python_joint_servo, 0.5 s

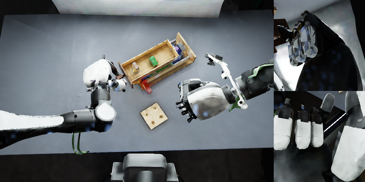R joints -12 -42 59 66 -75 148, 354 -137 207, 17 9 -98, 51 -86 1, 23, tips 38 97 69, 40 49 75, 25 72 4, 39 72 -9, 55 69 -26. L joints 33 -75 48 88 79 -80, 442 84 96, 43 -76 -49, 86 50 -2, 15, tips 31 -89 67, 31 -50 67, 17 -69 6, 32 -69 -7, 46 -70 -20. Camera 155 8 867, 29 2 -96, 0 -100 -2
right.servo_j([-0.214, -0.736, 1.025, 1.147, -1.313, 2.591])
right.gripper.move(0.023)
right.move_thumb(0.038, 0.097, 0.069)
right.move_index(0.040, 0.049, 0.075)
right.move_middle(0.025, 0.072, 0.004)
right.move_ring(0.039, 0.072, -0.009)
right.move_little(0.055, 0.069, -0.026)
left.servo_j([0.575, -1.302, 0.834, 1.538, 1.374, -1.395])
left.gripper.move(0.015)
left.move_thumb(0.031, -0.089, 0.067)
left.move_index(0.031, -0.050, 0.067)
left.move_middle(0.017, -0.069, 0.006)
left.move_ring(0.032, -0.069, -0.007)
left.move_little(0.046, -0.070, -0.020)

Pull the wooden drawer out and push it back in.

right.servo_j([-0.283, -0.592, 1.020, 1.213, -1.353, 2.508])
right.gripper.move(0.030)
right.move_thumb(0.038, 0.096, 0.069)
right.move_index(0.040, 0.050, 0.074)
left.gripper.move(0.000)
